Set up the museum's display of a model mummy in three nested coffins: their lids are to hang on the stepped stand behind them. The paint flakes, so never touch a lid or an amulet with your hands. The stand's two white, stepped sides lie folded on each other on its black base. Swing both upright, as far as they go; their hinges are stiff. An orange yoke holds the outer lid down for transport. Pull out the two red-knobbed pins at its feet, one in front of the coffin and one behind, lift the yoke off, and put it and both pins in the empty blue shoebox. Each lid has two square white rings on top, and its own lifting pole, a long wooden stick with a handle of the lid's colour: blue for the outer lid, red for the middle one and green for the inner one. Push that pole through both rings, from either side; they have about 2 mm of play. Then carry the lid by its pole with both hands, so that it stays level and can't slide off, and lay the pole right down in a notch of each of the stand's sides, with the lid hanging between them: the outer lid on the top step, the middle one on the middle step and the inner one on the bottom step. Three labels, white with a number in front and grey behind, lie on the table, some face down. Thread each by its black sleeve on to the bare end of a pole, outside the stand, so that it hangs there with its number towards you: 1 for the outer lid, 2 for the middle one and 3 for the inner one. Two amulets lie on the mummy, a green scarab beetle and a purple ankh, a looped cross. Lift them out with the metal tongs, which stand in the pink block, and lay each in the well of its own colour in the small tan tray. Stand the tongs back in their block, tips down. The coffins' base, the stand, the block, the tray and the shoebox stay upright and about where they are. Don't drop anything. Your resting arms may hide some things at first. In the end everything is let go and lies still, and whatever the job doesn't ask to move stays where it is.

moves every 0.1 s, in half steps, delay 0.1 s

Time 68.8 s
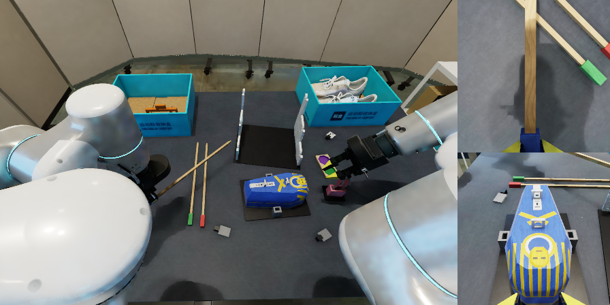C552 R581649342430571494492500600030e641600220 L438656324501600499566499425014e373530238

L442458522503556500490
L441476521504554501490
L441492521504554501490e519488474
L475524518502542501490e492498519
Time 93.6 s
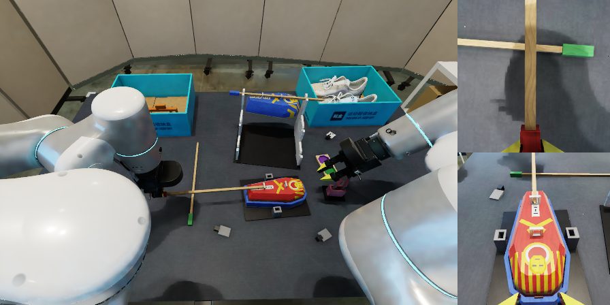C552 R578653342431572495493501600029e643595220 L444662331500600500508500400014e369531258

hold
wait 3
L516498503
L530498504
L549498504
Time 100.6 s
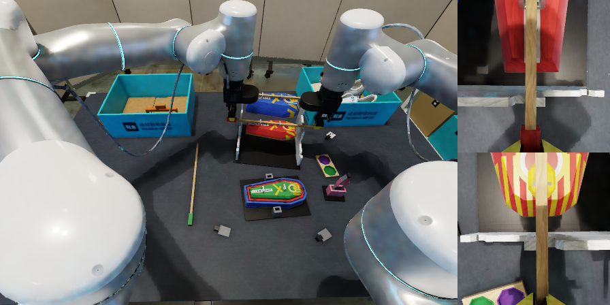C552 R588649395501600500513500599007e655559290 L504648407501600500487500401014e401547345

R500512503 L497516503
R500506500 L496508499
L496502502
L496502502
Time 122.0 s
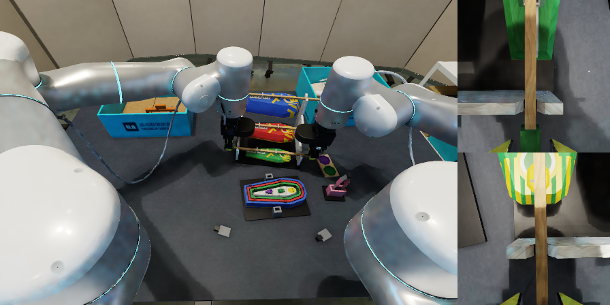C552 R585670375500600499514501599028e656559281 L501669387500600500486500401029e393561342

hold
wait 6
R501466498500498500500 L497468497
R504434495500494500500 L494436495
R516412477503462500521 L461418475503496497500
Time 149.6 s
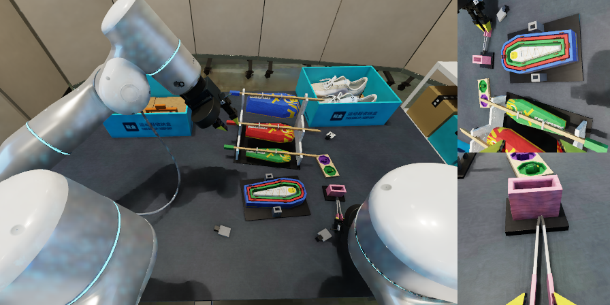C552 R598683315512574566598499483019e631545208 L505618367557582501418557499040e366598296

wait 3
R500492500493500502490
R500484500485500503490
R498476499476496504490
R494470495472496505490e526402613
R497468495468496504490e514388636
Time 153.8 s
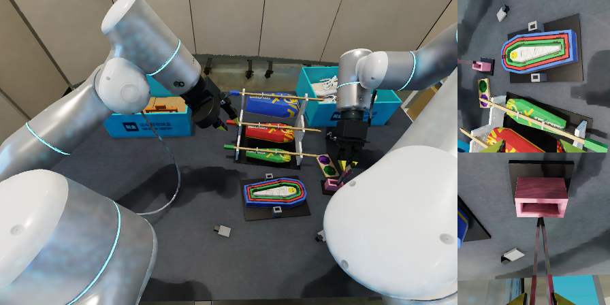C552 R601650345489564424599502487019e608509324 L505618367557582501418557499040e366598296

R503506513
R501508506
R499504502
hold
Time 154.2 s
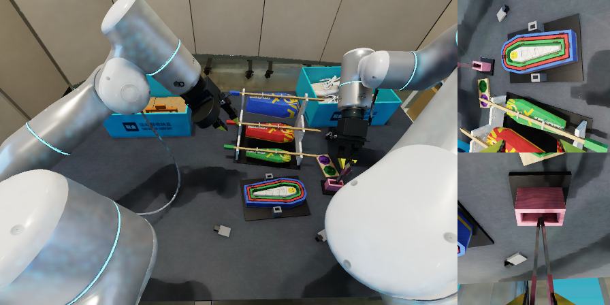C552 R602651347487564424599502485019e609510325 L505618367557582501418557499040e366598296

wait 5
R499502502
R499506502
R500508500
R498508499
R500508500
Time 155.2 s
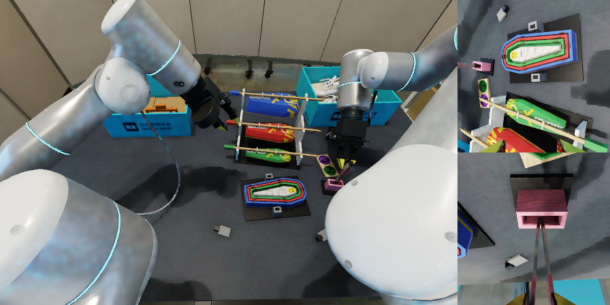C552 R602652347487564424599502485020e609511326 L505618367557582501418557499040e366598296

R500508500
R500508500
R500506500
R500506500
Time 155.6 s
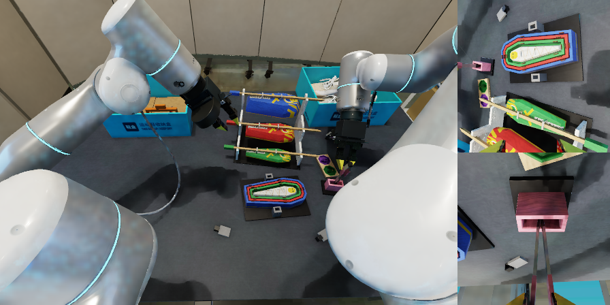C552 R601653347487564424599502485020e610511326 L505618367557582501418557499040e366598296

R500506500
R500508500
R500508500
R500508500
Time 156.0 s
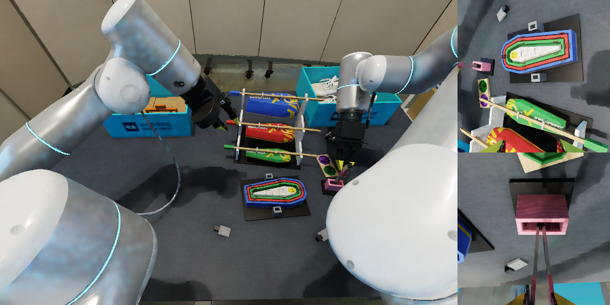C552 R601654347487564424599502485020e610512327 L505618367557582501418557499040e366598296

R500508500
R500508500
R500506500
R500506500
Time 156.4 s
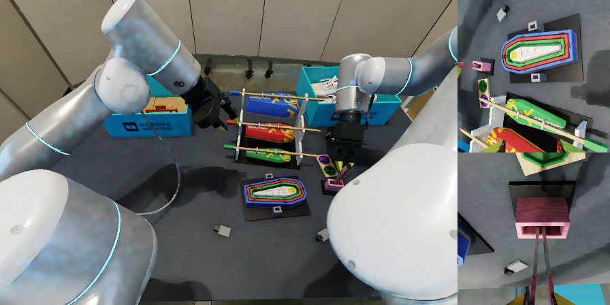C552 R601656347487564424599502485020e610513327 L505618367557582501418557499040e366598296

R500506500
R500508500
R500508500
R500508500
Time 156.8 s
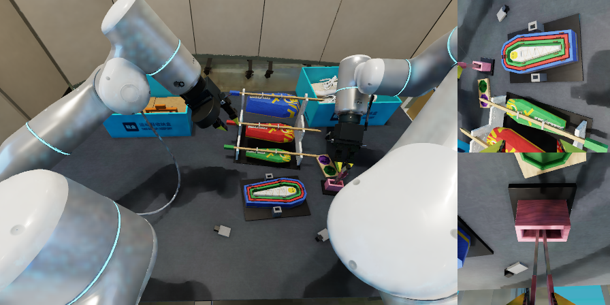C552 R601657347487564424599502485020e610513328 L505618367557582501418557499040e366598296

R500508500
R501506498
R501506498
R500508500
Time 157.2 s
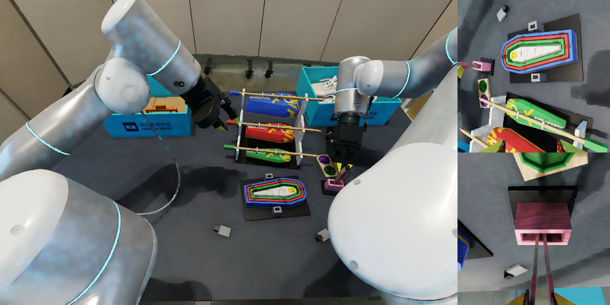C552 R601658347487564424599502485020e611514328 L505618367557582501418557499040e366598296

R500508500
R500508500
R502508501
R500508500
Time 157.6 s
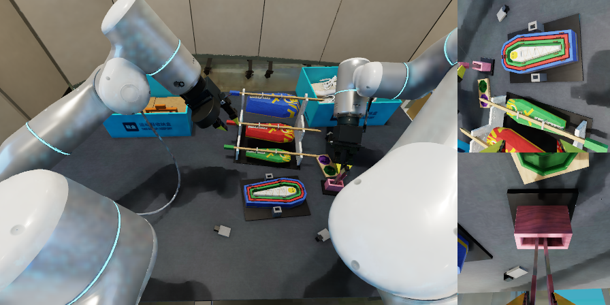C552 R601659347487564424599502485020e611515329 L505618367557582501418557499040e366598296

R500506500
R500506500
R500508500
R500508500
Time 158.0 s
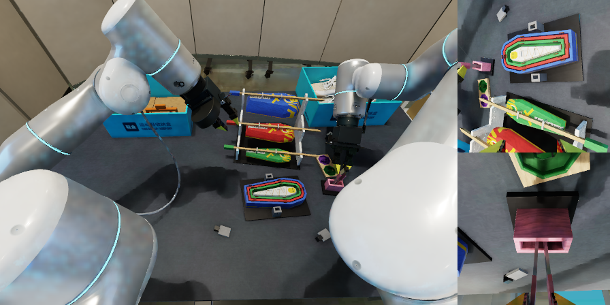C552 R601660347487564424599502485020e611516330 L505618367557582501418557499040e366598296

R501504498
hold
hold
R500500500
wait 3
R501498498
R504496498
R504496493
R501498486500498500490
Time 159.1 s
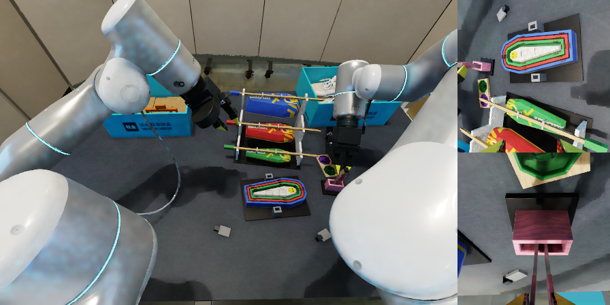C552 R602661347487564424599502485020e611516330 L505618367557582501418557499040e366598296

R500498482
R498498480499496502490
R498498483
R498498483500496500490
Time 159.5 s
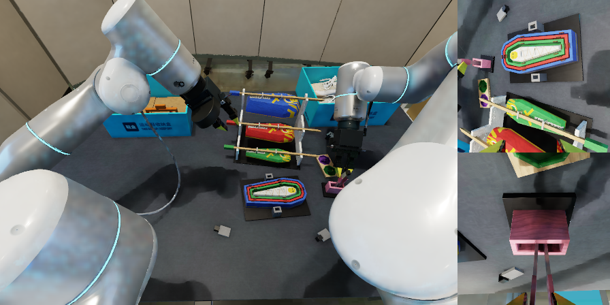C552 R602661344488564424599502486020e612515328 L505618367557582501418557499040e366598296

R499498486
R496496489
R497498495
hold
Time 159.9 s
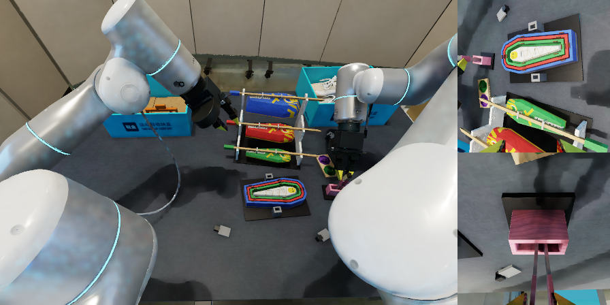C552 R602661342489564424599502488020e612514327 L505618367557582501418557499040e366598296

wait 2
R496498502
R495500503
R496500505
hold
R499500502500500500528
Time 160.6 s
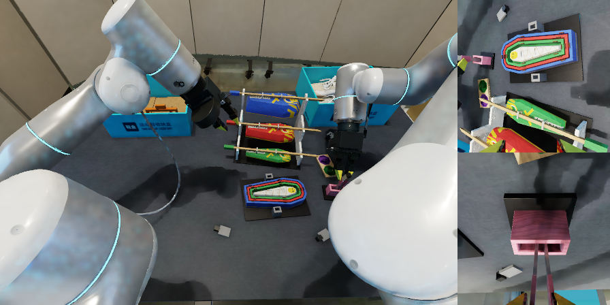C552 R602661342489564424599502488020e611514327 L505618367557582501418557499040e366598296

R499500502500500500528
R497500500500500500518
hold
hold
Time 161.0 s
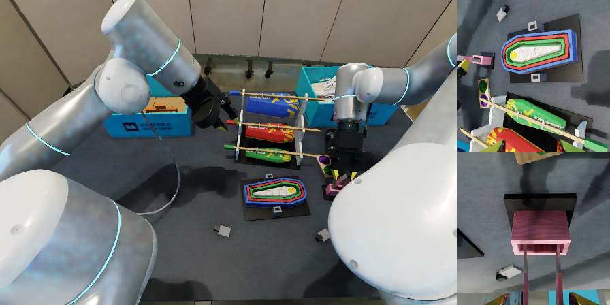C552 R602661342489564424599502488046e611513327 L505618367557582501418557499040e366598296

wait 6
R501464508
R500430518
R498400522510490510500
R493386515517482520500
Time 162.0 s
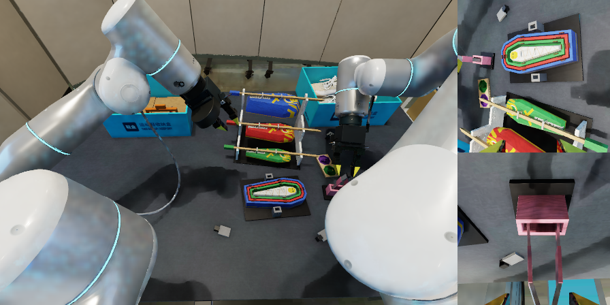C552 R601652343490564424599503490046e610509322 L505618367557582501418557499040e366598296

R485412487527466533500e541446365
R477450465537452543500e568468343
R464470447536446548500
R462472442534444544500
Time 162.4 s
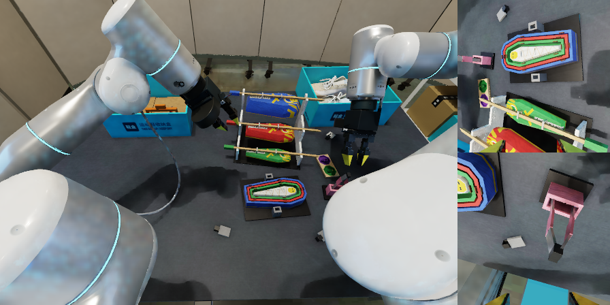C552 R600637341493576436594526520046e616500298 L505618367557582501418557499040e366598296

R463484444535440539500
R465496442535438537500
R464516439533436532500e550546346
R465530442533436530500e548562351
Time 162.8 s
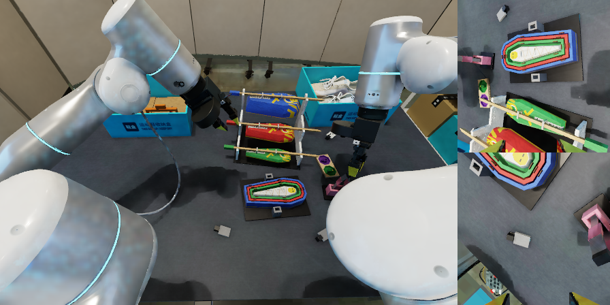C552 R596636332496589454565538566046e625501268 L505618367557582501418557499040e366598296

R460550441531434528500
R463566441532434524500
R461586437530432520500
R461598434527432517500
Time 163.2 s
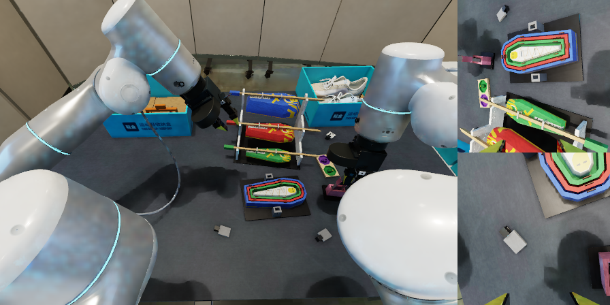C552 R592647323499597475516524596046e633515242 L505618367557582501418557499040e366598296

R458604434525432513500
R460604436526432509500e499558429
R463582444519450508500e497522469
R474562447509468505500
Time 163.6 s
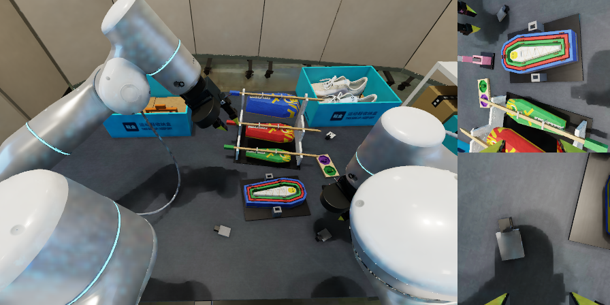C552 R587666315501600497465503593046e635528225 L505618367557582501418557499040e366598296

R490534471502484501500
R494514485e505498509
R503504497e501492511
R503504497
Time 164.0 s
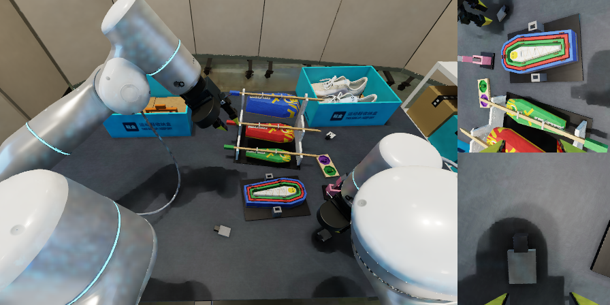C552 R584671310500600500455500589046e636530225 L505618367557582501418557499040e366598296

R503502497
hold
hold
hold
hold
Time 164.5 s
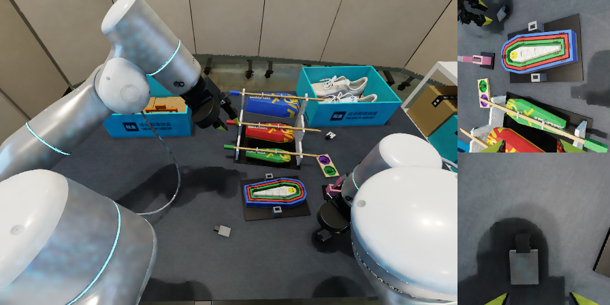C552 R584672309500600499455501589046e636529226 L505618367557582501418557499040e366598296

hold
R496512492
R496524483
R489538473e523496545
R488544467e530496561
R494546469
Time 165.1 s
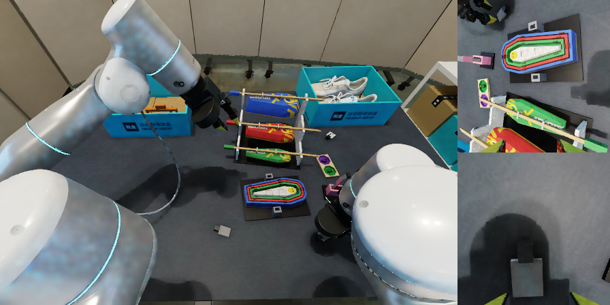C552 R583677307500600501456500590046e638531229 L505618367557582501418557499040e366598296

R497542485
R498530496e525516539
R498522499e518504541
R501512498
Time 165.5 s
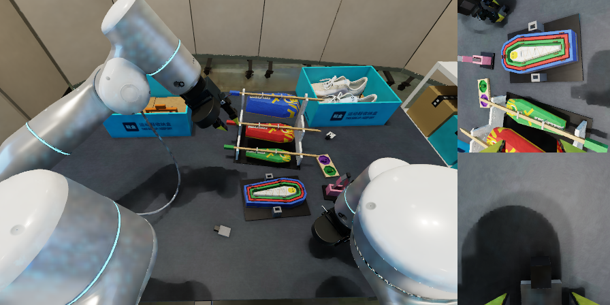C552 R583684304500600500456501590046e643534236 L505618367557582501418557499040e366598296

R498504499
R498500499502500501460
R497500500502500501460
R500502497500500500468
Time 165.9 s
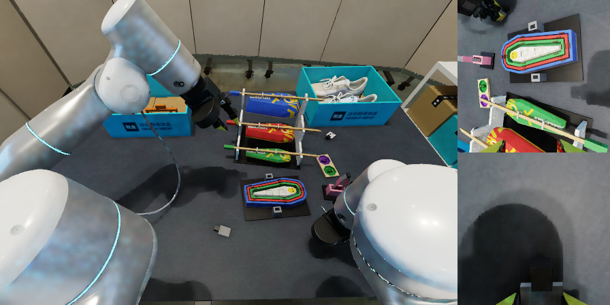C552 R583684304500600500455500589030e644534239 L505618367557582501418557499040e366598296

R500502500501498498472
R500500500501498498471
R500500500500500500472
hold
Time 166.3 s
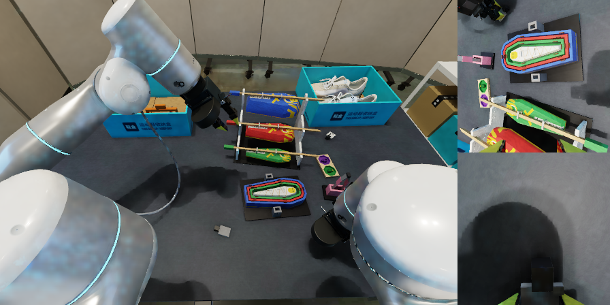C552 R583684304500600500455500589029e644533238 L505618367557582501418557499040e366598296

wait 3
R499468514
R494436529500502503490
R465412564500508518490
R431410586499516536490e485462521
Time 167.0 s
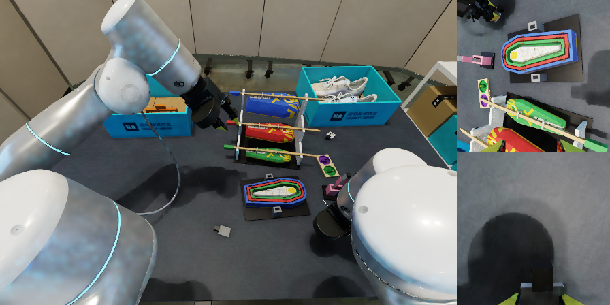C552 R581676308496600499457499590029e641528239 L505618367557582501418557499040e366598296

R423414600500520541490e504492527
R422420597497520541490
R417420600496520543490
R415420603494518545490
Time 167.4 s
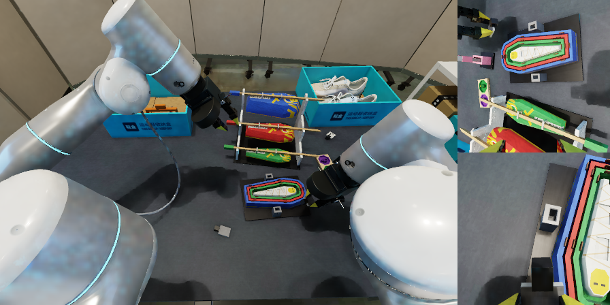C552 R565659326467594499473492596029e642527243 L505618367557582501418557499040e366598296

R416420604493516546490
R418420606493516546490e549586554
R418420606490516544490e549594564
R418418606489516545490
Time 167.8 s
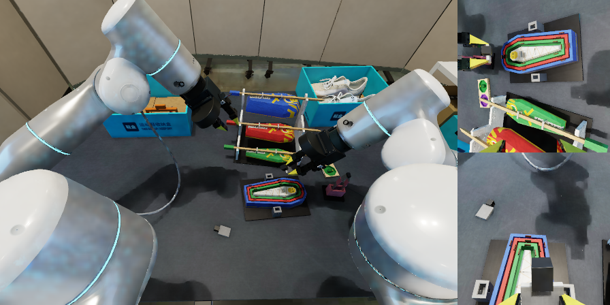C552 R548643346437578499490493599029e650540252 L505618367557582501418557499040e366598296

R415422596490512541490
R412430581490510534490
R426452545496504517490
R443472515501498506490
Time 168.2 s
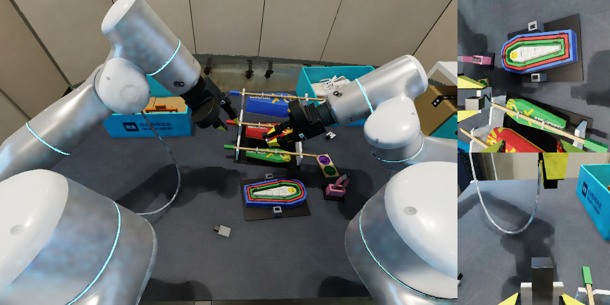C552 R532629363419559500500501600029e656555267 L505618367557582501418557499040e366598296

R469488500e502510523
R485494496e502510507
R496496499
hold
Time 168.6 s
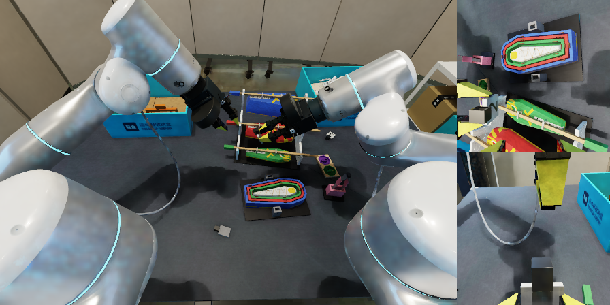C552 R526627363419558499499501600029e657558273 L505618367557582501418557499040e366597297

hold
L519496495501500506500
L539490491500500510500
L564482483500504518500
L575478482502504523500
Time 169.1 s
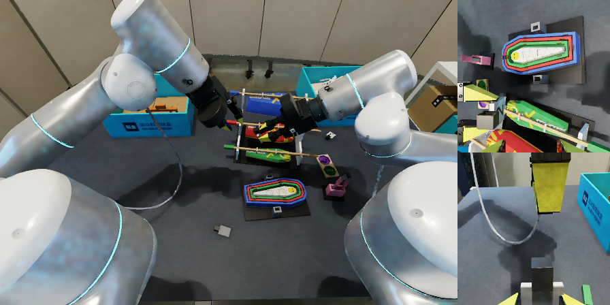C552 R526627364419558499499500600029e657558273 L510617366553585501416553497040e368593304

L568492486504506517500
L550512492502506510500
L530528499
L521532499
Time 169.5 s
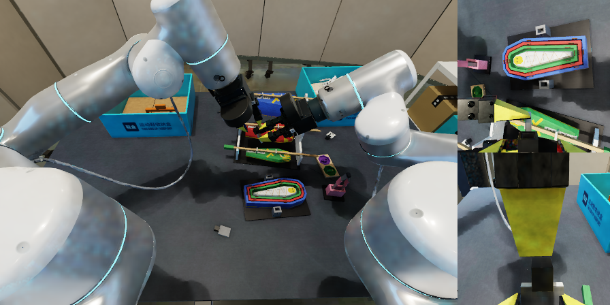C552 R526627364418558499499500600029e657558273 L521617364545589501411545499040e374584320

L511528499
L508522499
L504510501
L503504500
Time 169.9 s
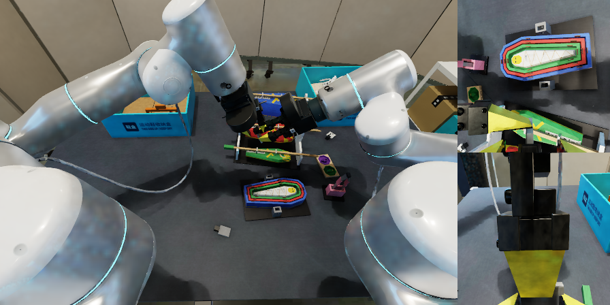C552 R526627364418558499499500600029e657558273 L523621364544590500410544500040e376584322

L500500500501500498460
L500500500501500498460
L500500500500500500475
L500500500500500500485
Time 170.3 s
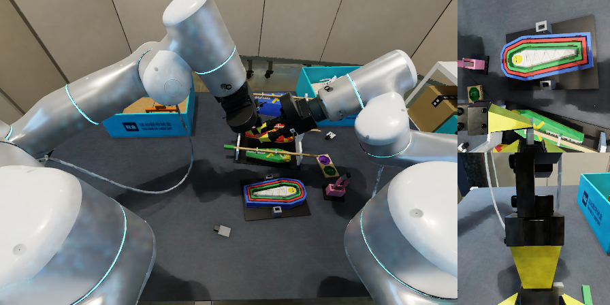C552 R526627364418558499499500600029e657558273 L524621364545589501411545500017e376585322

L498500499500500500485
L498500499500500500485
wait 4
R502500501500500500519
R502500501500500500519
R500500500500500500516
hold
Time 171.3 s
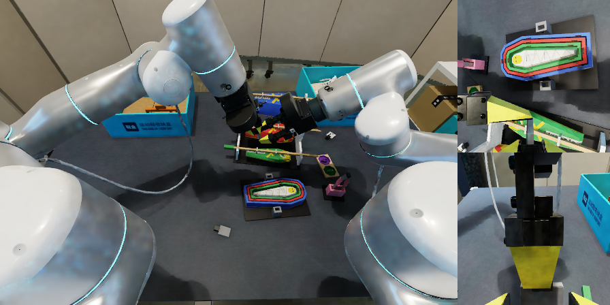C552 R526627364418558499499500600046e657558272 L524621364545589501411545500017e376585322

hold
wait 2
R530484499
R559468497500500497500
R605472499503504481500 L499476504496494502490
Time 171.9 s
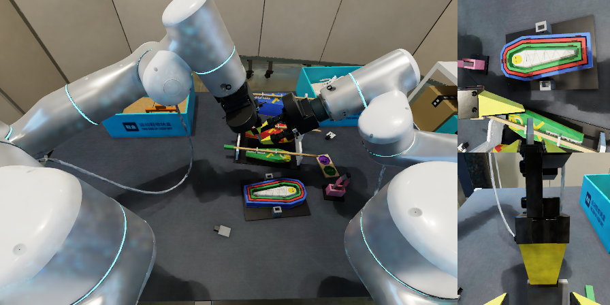C552 R529625362418558498498501600047e656556268 L524621364545589501411545500017e376584323

R633484490503502468500 L498452509495488503490
R647490489504502464500e463424397 L553464533488468511490
R648492490504504464500e460438407 L606496551480450517490
R648492490504504464500 L634516554479450522490
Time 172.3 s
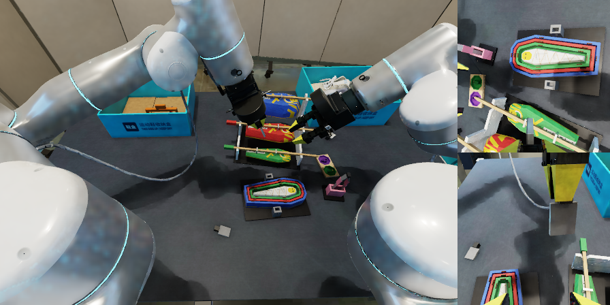C552 R554623359431573498498501600047e650541250 L528617367540592500411539477017e383578331

R648492488502504463500 L636518555481448523490
R646492486502502463500 L636516558485444521490
R648492485502502463500 L640514559486444520490
R648492485502504463500e459464453 L639514558486444520490
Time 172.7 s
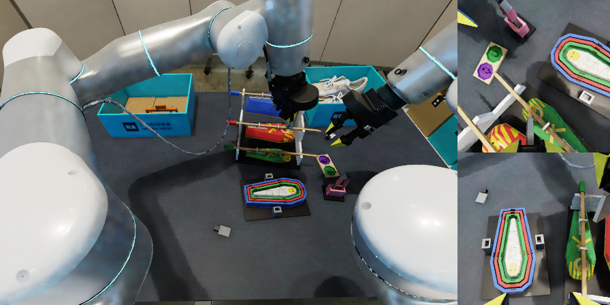C552 R582622355452588499498500600047e641530237 L553621377524597501424519438017e415566356

R648492485501504464500e464470459 L639514561489440519490
R646490483501502464500 L642516558492440519490
R648490485501502462500 L643518556492440519490
R646494481501504464500 L635538550494444516490
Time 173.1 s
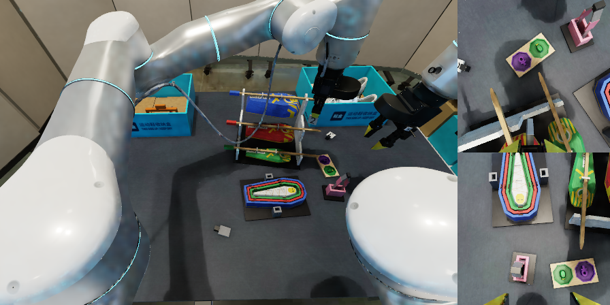C552 R611621351476597500498500600047e634523229 L578625387508600501457505410017e450563365

R643494478500504466500 L627558548496446515490
R615496481499504473500 L577600530497466510490
R581494487501502480500 L541628513496484505490
R540498492500500490500e480474502 L501620511498494506490
